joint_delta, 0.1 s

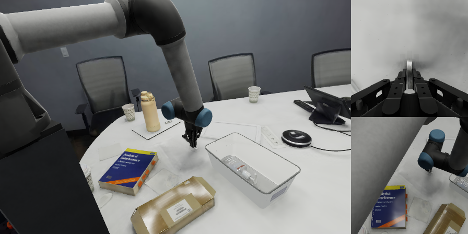R joints -194 -3 76 -163 -90 95, 651 -23 43, 0 0 -100, -95 32 0, 9. Camera -77 -452 645, 72 52 -46, 54 -84 -11

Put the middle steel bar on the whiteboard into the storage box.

R492423568507500493491
